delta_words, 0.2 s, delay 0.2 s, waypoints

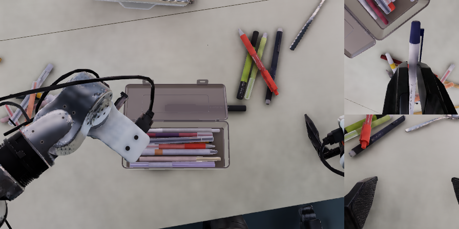R 282 809 177, -26 44 86, 92 -15 36, 82. L -117 748 129, -3 100 -8, -58 -8 -81, 9. Camera 844, 0 98 21, 100 0 0

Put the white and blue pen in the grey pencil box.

R open 1 L right 136 down 17 near 23 tipnear 8 ccw 30 tipleft 3 close 9
